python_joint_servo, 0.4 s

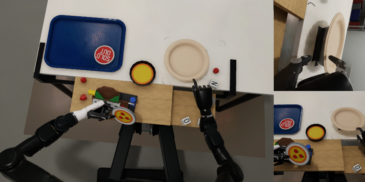R joints -26 -28 34 18 -54 12 -33, 548 -192 72, 79 31 -53, 50 19 85, 38, tips 0 95 184, 1 148 181, -8 100 123, -30 101 120, -51 110 120. L joints -37 70 -63 -13 -63 -5 -8, 346 163 172, -18 -97 15, 83 -23 -51, 6, tips 12 115 181, 11 139 182, 14 106 127, 37 110 123, 59 116 121. Camera 226 54 1233, 22 2 -98, 9 -100 0
right.servo_j([-0.445, -0.492, 0.592, 0.317, -0.946, 0.210, -0.584])
right.gripper.move(0.038)
right.move_thumb(0.000, 0.095, 0.184)
right.move_index(0.001, 0.148, 0.181)
right.move_middle(-0.008, 0.100, 0.123)
right.move_ring(-0.030, 0.101, 0.120)
right.move_little(-0.051, 0.110, 0.120)
left.servo_j([-0.646, 1.213, -1.095, -0.235, -1.103, -0.085, -0.134])
left.gripper.move(0.006)
left.move_thumb(0.012, 0.115, 0.181)
left.move_index(0.011, 0.139, 0.182)
left.move_middle(0.014, 0.106, 0.127)
left.move_ring(0.037, 0.110, 0.123)
left.move_little(0.059, 0.116, 0.121)

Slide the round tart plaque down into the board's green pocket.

right.gripper.move(0.036)
right.move_thumb(-0.001, 0.095, 0.184)
left.servo_j([-0.870, 1.245, -1.083, -0.006, -0.983, 0.008, -0.457])
left.gripper.move(0.000)
